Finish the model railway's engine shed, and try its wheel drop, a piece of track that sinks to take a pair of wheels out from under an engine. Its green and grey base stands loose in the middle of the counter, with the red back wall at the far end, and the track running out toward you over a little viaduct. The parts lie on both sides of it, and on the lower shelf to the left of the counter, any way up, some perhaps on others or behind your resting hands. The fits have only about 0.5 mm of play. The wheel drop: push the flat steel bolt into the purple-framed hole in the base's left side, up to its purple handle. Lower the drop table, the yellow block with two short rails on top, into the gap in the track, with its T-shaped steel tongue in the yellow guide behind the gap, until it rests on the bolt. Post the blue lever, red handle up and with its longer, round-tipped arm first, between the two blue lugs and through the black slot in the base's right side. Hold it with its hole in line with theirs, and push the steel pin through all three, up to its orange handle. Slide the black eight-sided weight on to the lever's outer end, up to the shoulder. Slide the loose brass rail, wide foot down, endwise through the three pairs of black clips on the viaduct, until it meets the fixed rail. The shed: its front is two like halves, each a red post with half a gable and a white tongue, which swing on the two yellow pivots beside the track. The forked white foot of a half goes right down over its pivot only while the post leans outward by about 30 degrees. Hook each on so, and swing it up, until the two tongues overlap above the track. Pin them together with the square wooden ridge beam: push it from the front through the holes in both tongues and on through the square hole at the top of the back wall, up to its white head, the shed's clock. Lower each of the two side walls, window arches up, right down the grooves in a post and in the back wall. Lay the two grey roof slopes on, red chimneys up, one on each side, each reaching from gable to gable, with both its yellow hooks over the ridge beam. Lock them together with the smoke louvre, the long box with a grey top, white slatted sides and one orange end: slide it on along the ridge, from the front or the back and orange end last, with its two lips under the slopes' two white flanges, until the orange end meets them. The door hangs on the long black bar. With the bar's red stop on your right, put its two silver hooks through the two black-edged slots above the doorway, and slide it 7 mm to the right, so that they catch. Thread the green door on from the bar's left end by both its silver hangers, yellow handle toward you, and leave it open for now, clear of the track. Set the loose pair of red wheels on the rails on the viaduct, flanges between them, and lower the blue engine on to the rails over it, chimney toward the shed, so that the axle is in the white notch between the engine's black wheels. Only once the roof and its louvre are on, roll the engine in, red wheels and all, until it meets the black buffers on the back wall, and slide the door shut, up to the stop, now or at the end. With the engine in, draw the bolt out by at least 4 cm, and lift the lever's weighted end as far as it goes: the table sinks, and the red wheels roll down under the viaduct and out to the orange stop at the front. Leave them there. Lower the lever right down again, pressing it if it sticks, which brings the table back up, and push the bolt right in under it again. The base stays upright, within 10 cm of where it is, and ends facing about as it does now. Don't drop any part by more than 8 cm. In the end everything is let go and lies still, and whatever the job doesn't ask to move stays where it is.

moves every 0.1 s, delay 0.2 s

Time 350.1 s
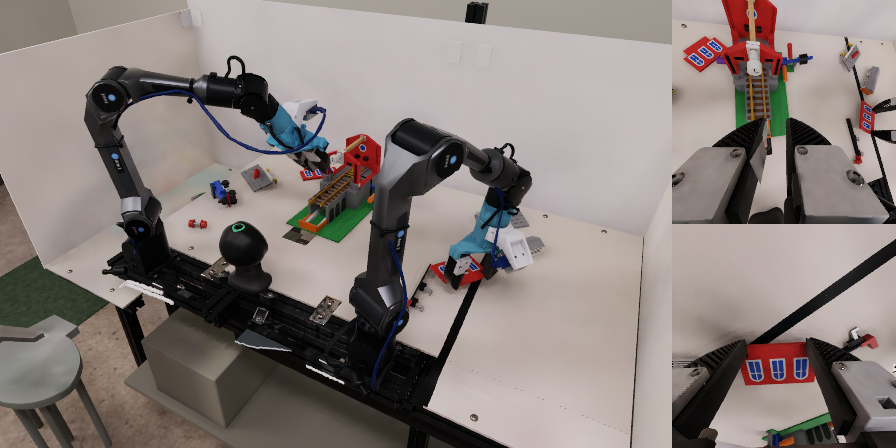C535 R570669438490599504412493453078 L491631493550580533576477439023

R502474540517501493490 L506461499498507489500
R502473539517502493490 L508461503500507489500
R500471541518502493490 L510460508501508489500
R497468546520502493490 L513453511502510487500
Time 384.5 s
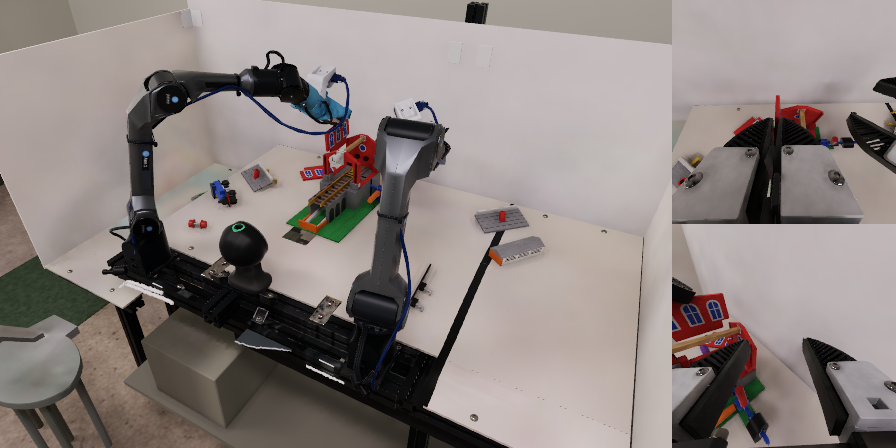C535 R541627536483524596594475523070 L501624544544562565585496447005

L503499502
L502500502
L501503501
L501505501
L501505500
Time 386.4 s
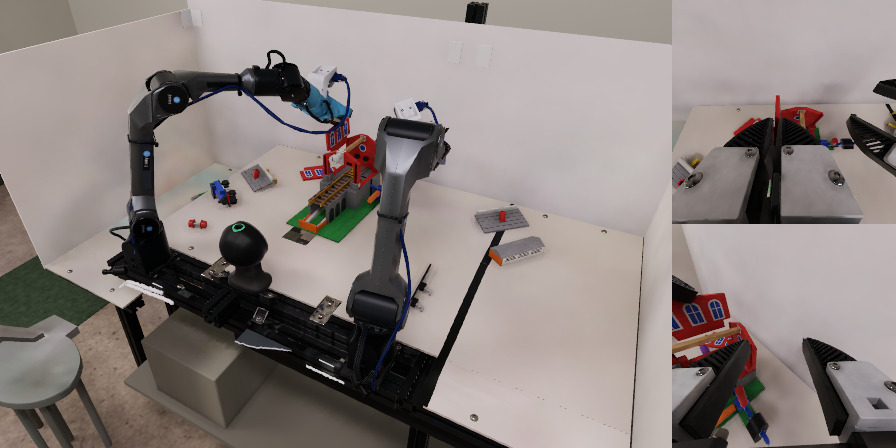C535 R541627536483524596594475523070 L502624545544562565585496447005

L501504500
L502503499
L503502498
L504501498
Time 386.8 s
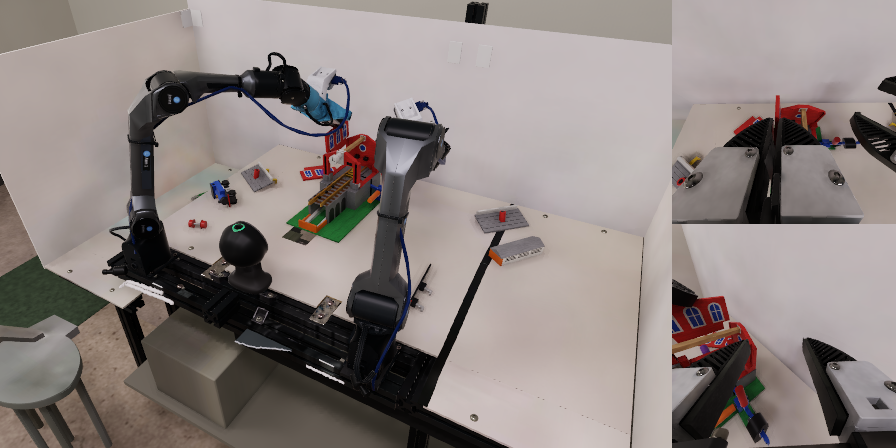C535 R541627536483524596594475523070 L501626545543562565585496448005

L503501498
L504501498
L504501498
L504501497
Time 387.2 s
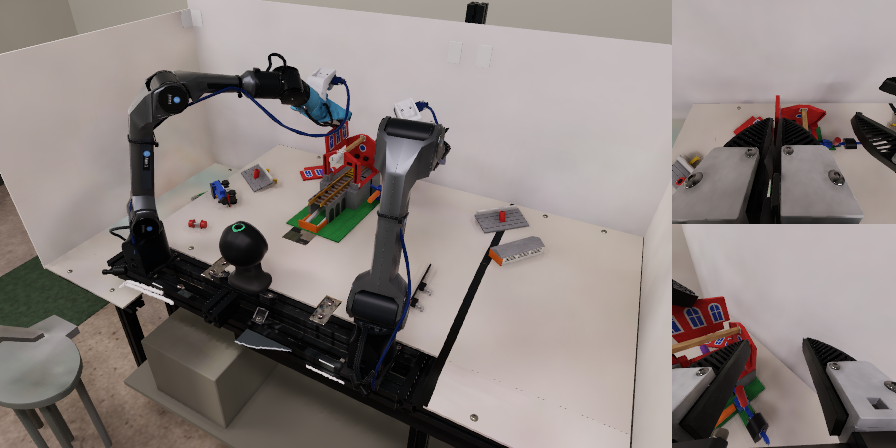C535 R541627536483524596594475523070 L501626545543562566585496448005

L505500497
L505500497
L506500496
L504499497
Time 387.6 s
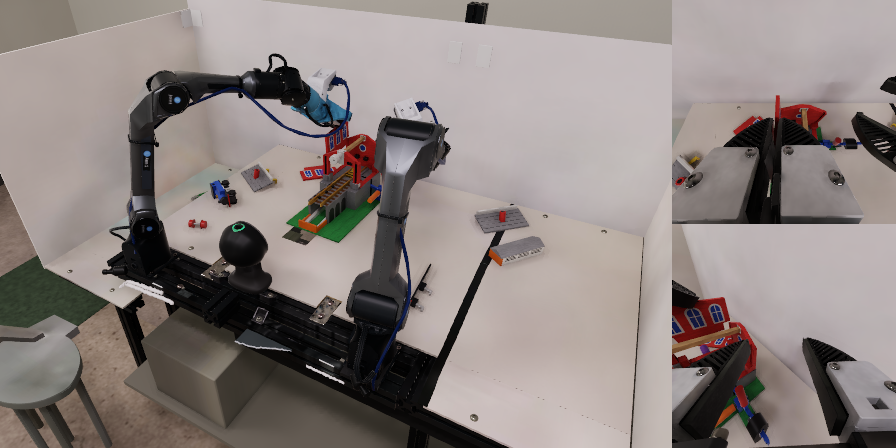C535 R541627536483524596594475523070 L501626545543562566585496448005

L503499498
L502499498
L502500498
L502500498
L501500498
L500500497
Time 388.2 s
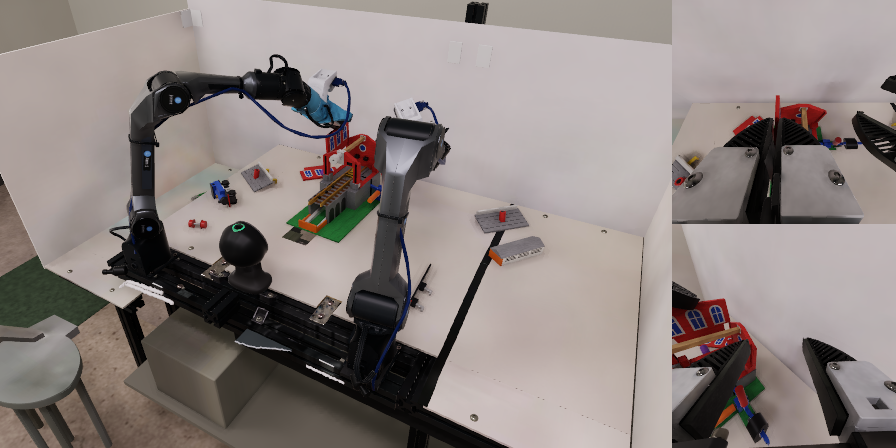C535 R541627536483524596594475523070 L502627545543562566585496448005

L500500497
L500498498
L500498498
L500498498
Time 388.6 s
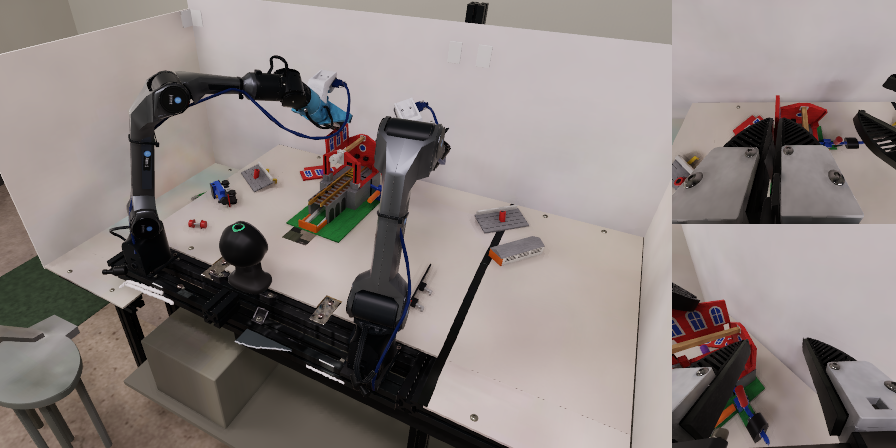C535 R541627536484524596594475523070 L501627545542562566585496448005

L500498498
L500498498
L500498498
L500498499
L501498499
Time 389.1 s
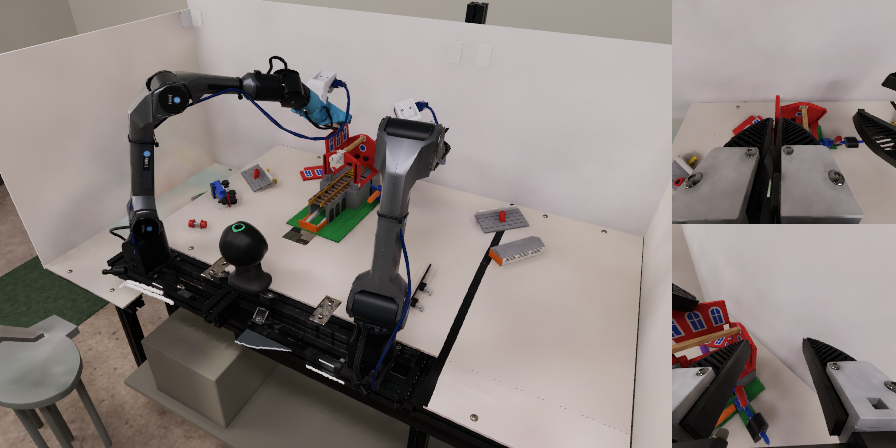C535 R541627536483524596594475523070 L501628544543562565585496448005

L501497499
L501498500
L501498499
hold
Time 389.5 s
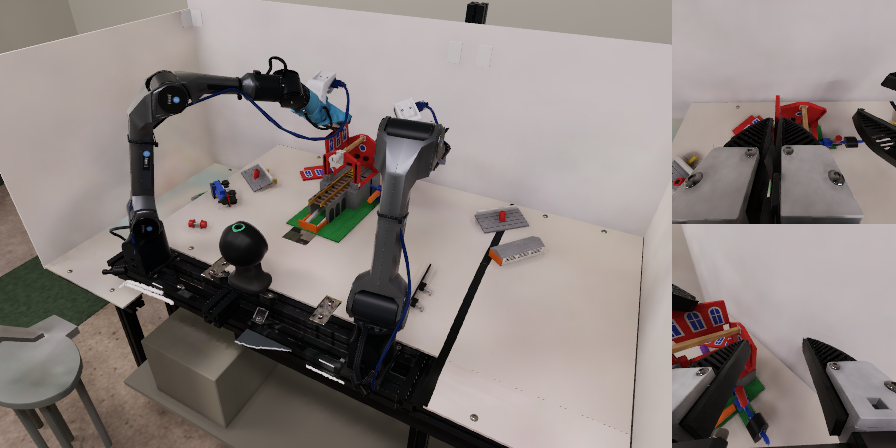C535 R541627536484524596594475523070 L501627544543562565585496447005

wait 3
L500497500
L499495500
L499494500
L499493501
L498492501
L497493501
L497495501
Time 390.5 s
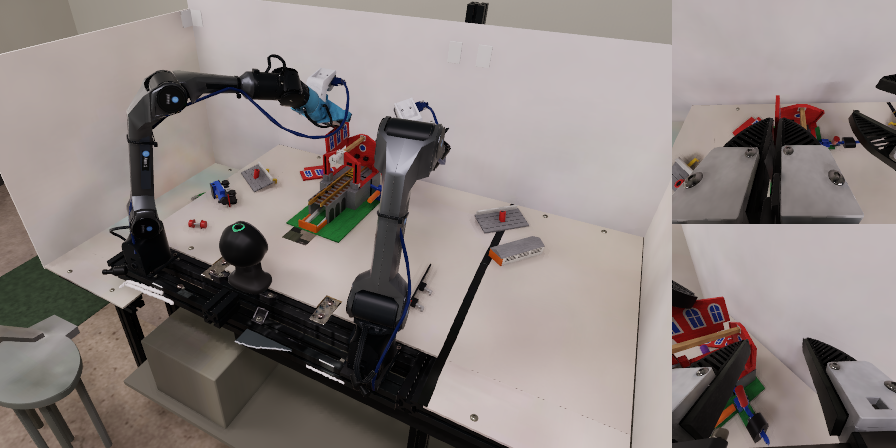C535 R541627536484524596594475523070 L502626544544561566584496447005

L497497501
L497499501
L497500501
L497500501
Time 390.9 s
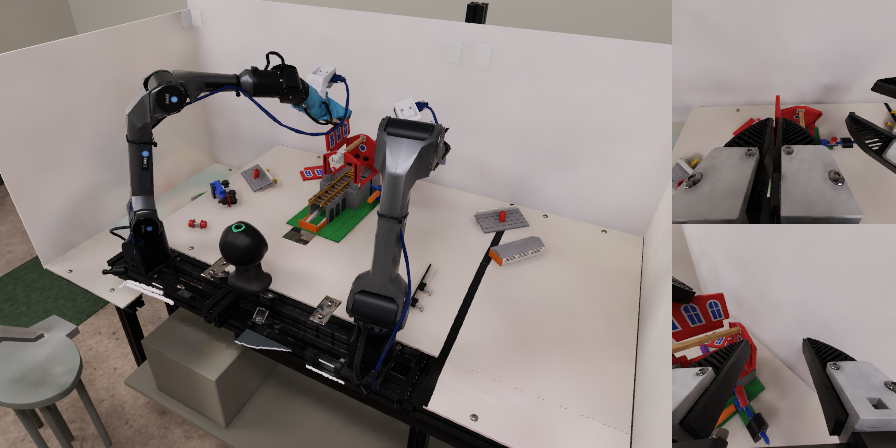C535 R541627536484524596594475523070 L502624544545561565584496446005

L498500501
L498500501
hold
hold
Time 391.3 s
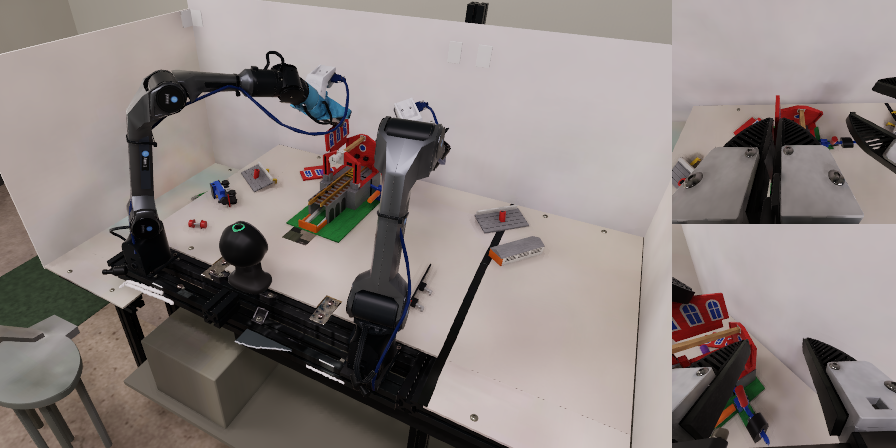C535 R541627536484524596594475523070 L501624544544561565585496447005

hold
L501500502
L503500503
L502501503
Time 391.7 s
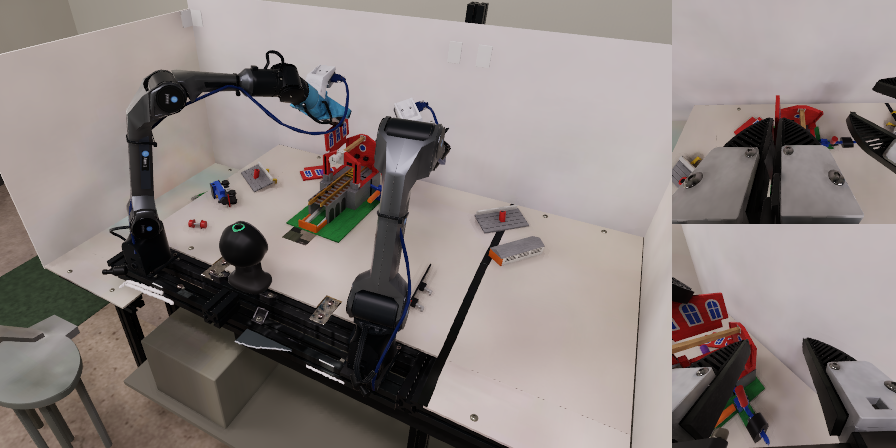C535 R541627536484524596594475523070 L501624544544562565585496447005

L502503502
L501506501
L501506501
L501507501
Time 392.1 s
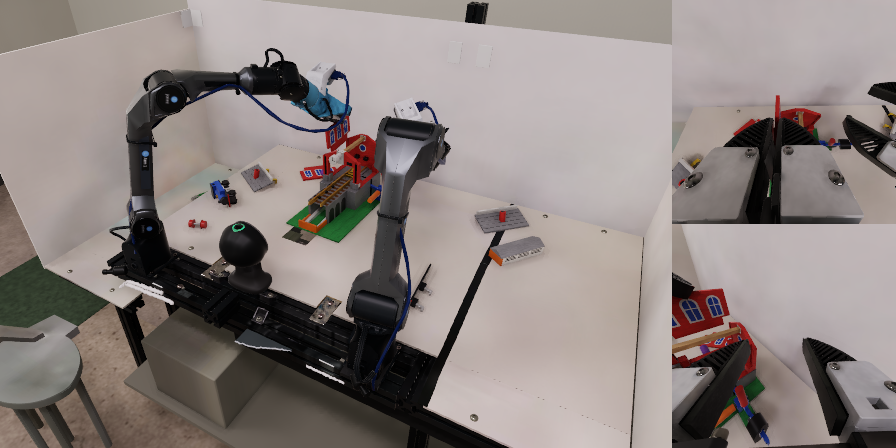C535 R541627536484524596594475523070 L502622544545561566585495447005

L501507501
L501506501
L501505501
L500502500
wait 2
